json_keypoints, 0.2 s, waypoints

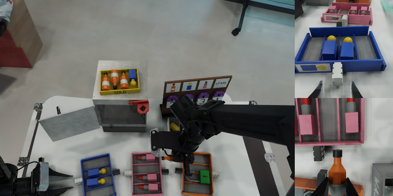R 254 -109 67, -2 27 -96, 100 -3 -3, 19. L 199 216 23, 18 -93 -31, -98 -19 1, 30. Camera -28 -5 780, 57 -3 -82, -4 -100 1
{"right": {"points": [255.4, -140.8, 182.1, 234.0, -107.9, 67.0, 273.1, -109.2, 66.0]}, "left": {"points": [178.3, 327.9, 60.6, 174.7, 211.2, 23.1, 223.9, 220.6, 22.8]}}

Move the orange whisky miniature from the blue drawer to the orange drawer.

{"right": {"points": [258.0, -196.1, 176.8, 251.0, -158.7, 62.6, 271.0, -160.4, 62.5]}, "left": {"points": [178.2, 327.9, 60.7, 174.6, 211.2, 23.0, 224.2, 220.6, 22.9]}}
